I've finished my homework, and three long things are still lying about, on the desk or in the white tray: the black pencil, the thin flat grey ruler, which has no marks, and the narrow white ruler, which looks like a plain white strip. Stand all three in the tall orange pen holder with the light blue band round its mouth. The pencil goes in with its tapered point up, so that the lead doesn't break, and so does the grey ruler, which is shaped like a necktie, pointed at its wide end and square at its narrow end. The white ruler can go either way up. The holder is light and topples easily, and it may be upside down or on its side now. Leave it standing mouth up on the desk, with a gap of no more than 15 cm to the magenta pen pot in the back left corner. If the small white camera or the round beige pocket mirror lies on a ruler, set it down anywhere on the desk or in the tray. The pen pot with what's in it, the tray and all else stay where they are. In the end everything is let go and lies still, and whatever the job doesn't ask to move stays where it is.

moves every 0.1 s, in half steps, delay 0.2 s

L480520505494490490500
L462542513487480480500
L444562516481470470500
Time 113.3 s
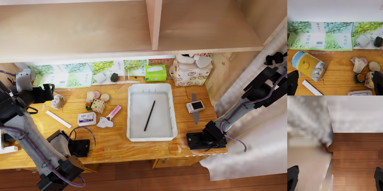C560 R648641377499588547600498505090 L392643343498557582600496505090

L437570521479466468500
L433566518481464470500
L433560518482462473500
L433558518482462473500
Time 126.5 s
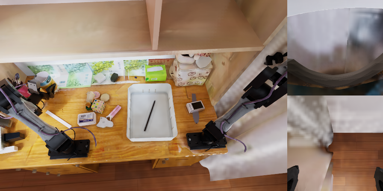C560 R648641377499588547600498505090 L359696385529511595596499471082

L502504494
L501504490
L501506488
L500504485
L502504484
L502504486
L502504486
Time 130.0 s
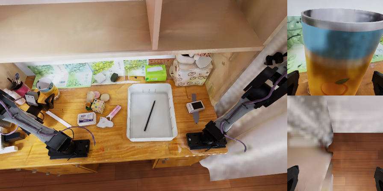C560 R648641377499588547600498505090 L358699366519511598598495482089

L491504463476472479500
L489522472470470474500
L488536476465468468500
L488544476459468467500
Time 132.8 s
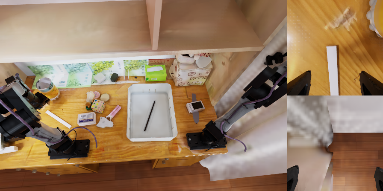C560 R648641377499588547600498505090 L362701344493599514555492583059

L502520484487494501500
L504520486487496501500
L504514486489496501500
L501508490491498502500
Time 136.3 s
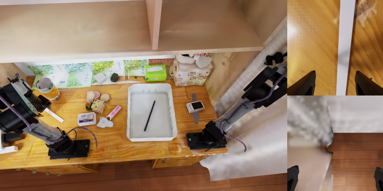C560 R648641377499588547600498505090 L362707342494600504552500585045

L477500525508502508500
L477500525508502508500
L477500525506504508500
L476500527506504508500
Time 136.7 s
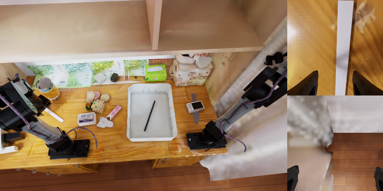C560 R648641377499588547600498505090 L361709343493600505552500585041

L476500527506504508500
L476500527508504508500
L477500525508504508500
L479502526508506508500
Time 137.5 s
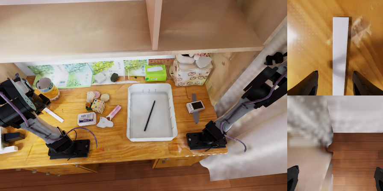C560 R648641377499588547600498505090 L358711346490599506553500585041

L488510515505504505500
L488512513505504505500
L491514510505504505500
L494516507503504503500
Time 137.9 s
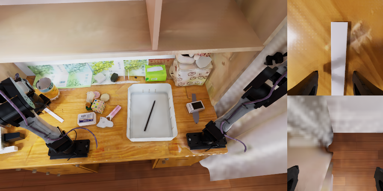C560 R648641377499588547600498505090 L357713348490599507553499585041

L497520503
L497522503
L497520503
L497520503
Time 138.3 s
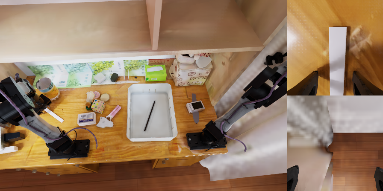C560 R648641377499588547600498505090 L357715348489599508553499584041

L500500500500500500500
hold
L500498500
hold
L497498503502500501495
L498498501502500501495
L498498501502500501493
L498498501502500501493
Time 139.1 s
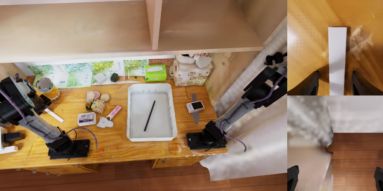C560 R648641377499588547600498505090 L357716348489599508554499584038

L498498501502500501493
L498498501502500501493
L498498501502500501493
L499498504502500501493
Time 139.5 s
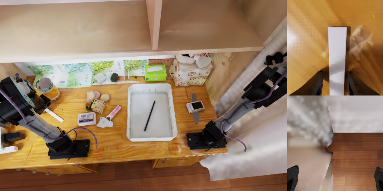C560 R648641377499588547600498505090 L357716348489599508554499584029

L499498504502502501493
L499498504502502501493
L499498502502500501493
L499498502502500501493
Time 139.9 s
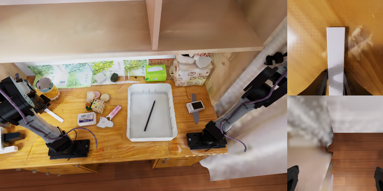C560 R648641377499588547600498505090 L357716348489599508554499584019

L499498502500500500495
L499498502500500500495
L499498502500500500506
hold
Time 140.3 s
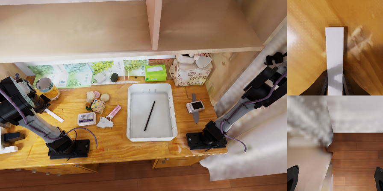C560 R648641377499588547600498505090 L357716348489599508554499584017

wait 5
L499470502
L499442502
L494418498512502511500
L489406493525502525500
L487408488531504533500
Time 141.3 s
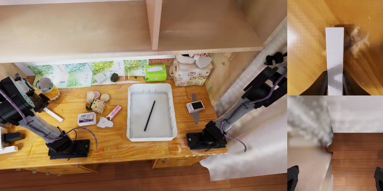C560 R648641377499588547600498505090 L356712349489599508554499584017

L485422488530504537500
L476430496527506540500
L471430507528508542500
L467424514529508547500
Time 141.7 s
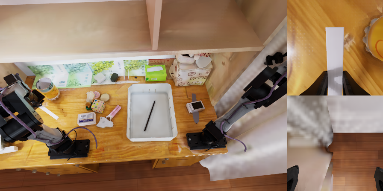C560 R648641377499588547600498505090 L355697348475594523555495583017

L466420518531508549500
L468418521533508550500
L469414523532508552500
L472410528532508552500
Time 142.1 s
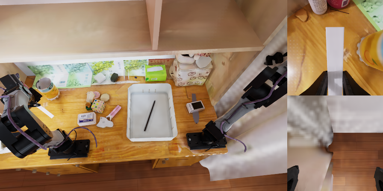C560 R648641377499588547600498505090 L352685349456581538559495581017

L474404530532510554500
L477400531533510554500
L480396528533508554500
L484392529535508557500
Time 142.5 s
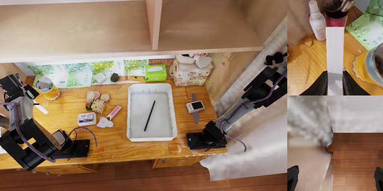C560 R648641377499588547600498505090 L349673351441564550563497578017

L489388528535508557500
L493384527537508557500
L497380528539508558500
L507376531541508556500
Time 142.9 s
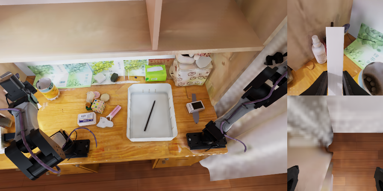C560 R648641377499588547600498505090 L348661355432542560567502575017

L512376534541508556500
L523386547541508550500
L530400553540508544500
L530418553536508536500
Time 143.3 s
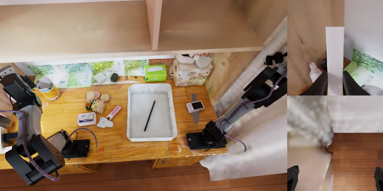C560 R648641377499588547600498505090 L350648361429517568570506571017

L522446543531504525500
L517460531527500517500
L514472526522500512500
L511478520518500509500
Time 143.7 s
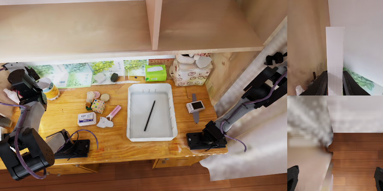C560 R648641377499588547600498505090 L354643371432503573573506568017

L509480515517498506500
L510482511517500505500
L510482511515500504500
L510482511515500504500
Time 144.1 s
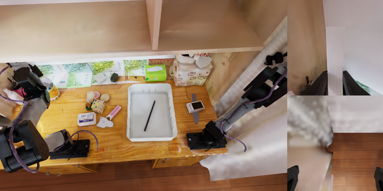C560 R648641377499588547600498505090 L356644375432501573573505568017

L510484511515500504500
L510482511515500504500
L505478503515500504500
L504476499515500504500
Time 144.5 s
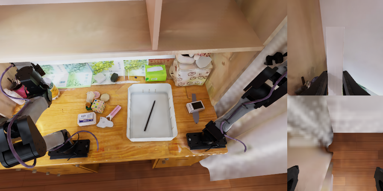C560 R648641377499588547600498505090 L357645377432500573573505568017

L503474497514500504500
L503476497514500504500
L505478497512502503500
L505478497512502503500
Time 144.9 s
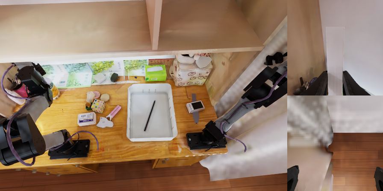C560 R648641377499588547600498505090 L357645378432500573573504568017

L505478497512502503500
L505478497512502503500
L505478497512502503500
L505480497511502505500
L505484497509502504500
L503492497
L502498499
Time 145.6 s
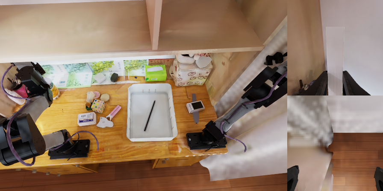C560 R648641377499588547600498505090 L357643378432496573573502568017

hold
L502504499
L502504499
L502504499
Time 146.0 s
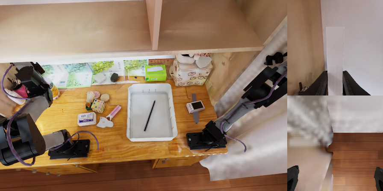C560 R648641377499588547600498505090 L357642377432494573573501568017

L502506499
L502506499
L502506499
L502506499
L502506499
L502506499
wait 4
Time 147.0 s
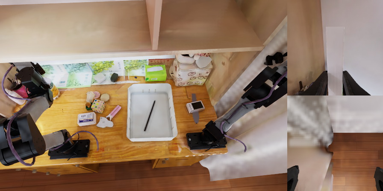C560 R648641377499588547600498505090 L357642377432494573573501568017

L499518504499500498500
L497536505495500497500
L494560509493500494500
L491580510492500492500
L489588512492500492500
L489586510494500492500
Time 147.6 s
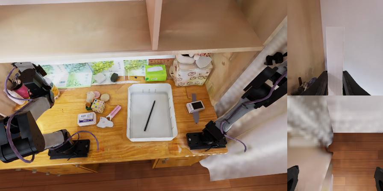C560 R648642377499588547600498505090 L357650378432499573573502568017

L492554508
L493546502502500494500
L494540500505500495500
L494542500503498495500
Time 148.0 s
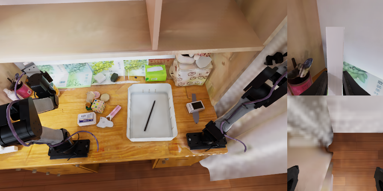C560 R648642377499588547600498505090 L357663379433506574574504567017

L492544498500498494500
L492532498
L494526498
L494528498501498496500
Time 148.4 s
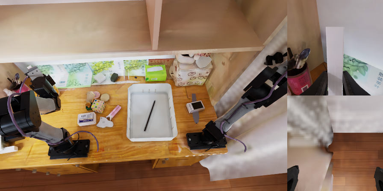C560 R648642377499588547600498505090 L357670379433508574574503567017

L494520498
L494514498
L494518498
L495526497499498498500
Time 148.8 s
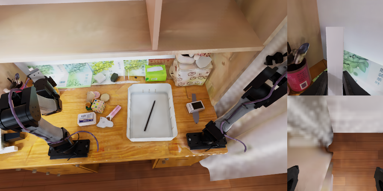C560 R648642377499588547600498505090 L357674379433509574574502567017

L495526497
L495518497499498498500
L494512498
L494512498
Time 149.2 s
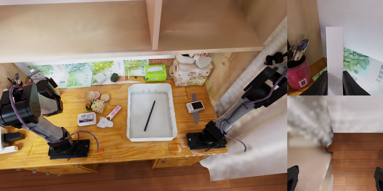C560 R648642377499588547600498505090 L357676379433509574574502567017

L494512498499498498534
L494512498499498498534
L494512498499498498521
L494512498
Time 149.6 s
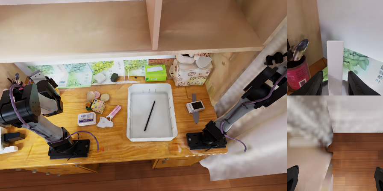C560 R648642377499588547600498505090 L357676379433509574574502567040

L494514498
L494514498
L494514498
L495514497
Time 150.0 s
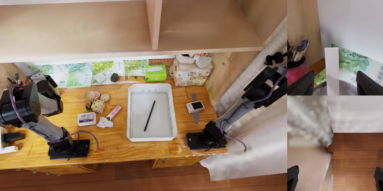C560 R648642377499588547600498505090 L357676379433508574574501567050

L495514497
L494514498
L494512498
L494512498
L494512498
L494512498
L494512498
L494512498
L494512498
L494512498
L494510498
L496506499
L498506499
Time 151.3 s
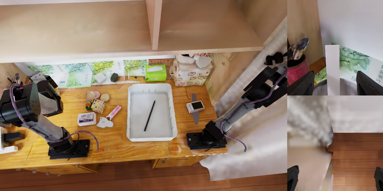C560 R648642377499588547600498505090 L357677379433509574574501567050

L498506499
L498506499
L498506499
L498506499
L498506499
L500506500
L500506500
L500506500
L500506500
L500506500
L518494480
L537482460
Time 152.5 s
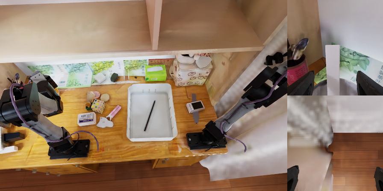C560 R648642377499588547600498505090 L357677379433509574574500567050

L536482458
L544480472492504498500
L546490489485506494500
L567506503475514492500
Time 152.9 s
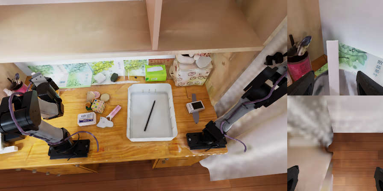C560 R648642377499588547600498505090 L361675374433510574574501567050

L579516512471518491500
L575524520470518490500
L577520520471516491500
L578514516476514490500
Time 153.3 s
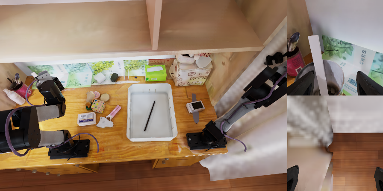C560 R648642377499588547600498505090 L372675375441520578580506559050

L585508516480516491500
L560500509487510493500
L558498507487510493500
L564494506487510493500
